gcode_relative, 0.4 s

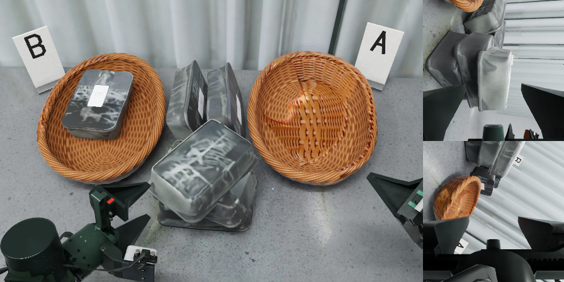R 334 -208 189, 76 61 -21, -17 50 85, 83. L 345 139 128, 79 -58 -19, 14 -12 98, 76. Camera -1 1 699, 64 5 -77, 4 -100 -3

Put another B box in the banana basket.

T1 G91 G1 X0.0 Y0.0 Z0.0 A0.0 B0.0 C0.0 S83.6
T2 G91 G1 X0.2 Y-11.3 Z-4.0 A-1.2 B-0.6 C-1.6 S74.8
